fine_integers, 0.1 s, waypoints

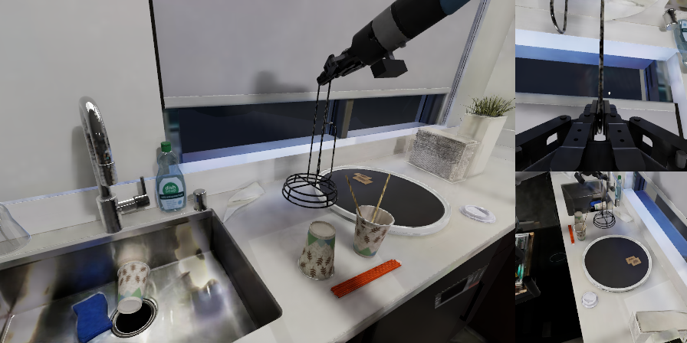R 682 147 420, 79 22 -57, -27 96 0, 5. Camera 129 555 457, 84 -35 -41, -37 -93 3
68179,14684,42046,-3042,21646,1532,528

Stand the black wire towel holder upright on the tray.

68444,14837,42286,-2988,21654,1587,0
